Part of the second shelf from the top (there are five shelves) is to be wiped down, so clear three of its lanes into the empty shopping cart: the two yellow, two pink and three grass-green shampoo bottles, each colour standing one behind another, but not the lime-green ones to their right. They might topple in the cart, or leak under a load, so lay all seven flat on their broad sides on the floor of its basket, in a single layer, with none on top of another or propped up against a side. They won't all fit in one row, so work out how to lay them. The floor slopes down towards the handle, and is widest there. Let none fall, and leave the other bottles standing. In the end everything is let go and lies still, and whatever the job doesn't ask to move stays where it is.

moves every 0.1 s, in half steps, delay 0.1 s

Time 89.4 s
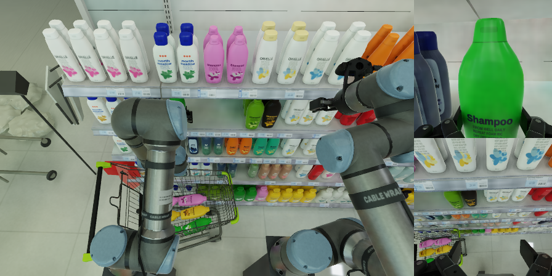C557 R592649373502587549600500495088 L460726444493516599600501507076

L516504327497500497490
L521520314492502497490
L536564319479506495490
L547606328466510493490
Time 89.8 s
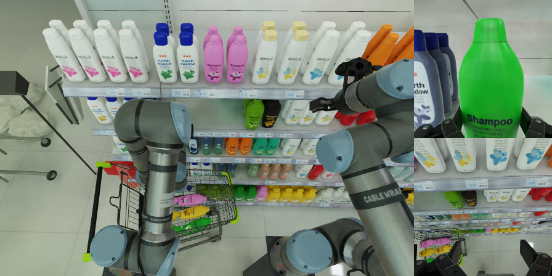C557 R592649373502587549600500495088 L462727424494517598600500506076

L557648351455512489490
L565676372448514487490
L568696393444514486490
L571708406440514484490
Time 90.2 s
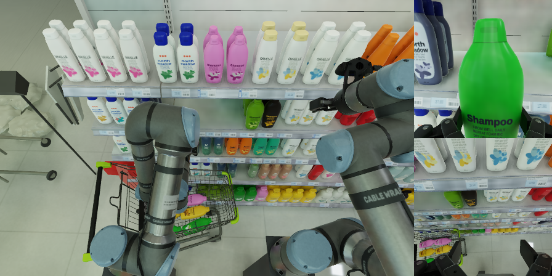C557 R592649373502587549600500495088 L468743406499533594600497502076

L572716419439512483490
L573720426439510483490
L574724433439510483490
L574724439439508483490
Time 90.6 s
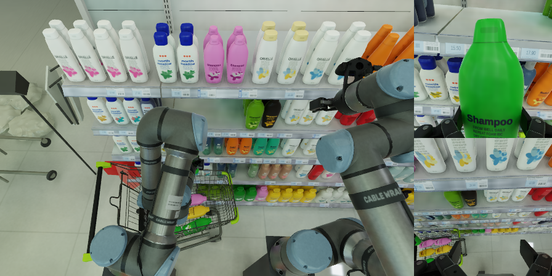C557 R592649373502587549600500495088 L476765397506553585600491498076

L574726442439506483490
L574726444439506483490
L574726444439504483490
L572726446439502483490
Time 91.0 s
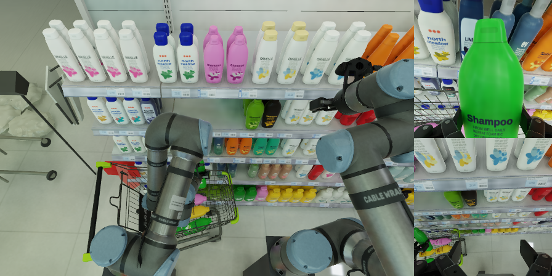C557 R592649373502587549600500495088 L485792390513572568599483498076

L574724447439502483490
L572724449437500484490
L572724449438500485490
L571726450438498485490
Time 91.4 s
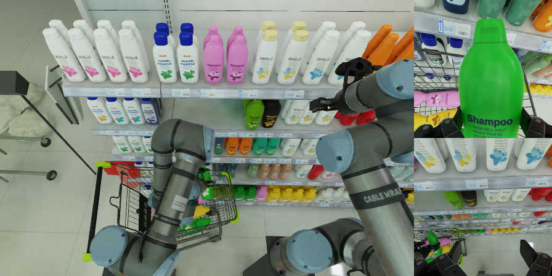C557 R592649373502587549600500495088 L494823383520587545597476503076

L566718451443498487490
L563710454444498489490
L555684459451498490490
L547660466458498492490
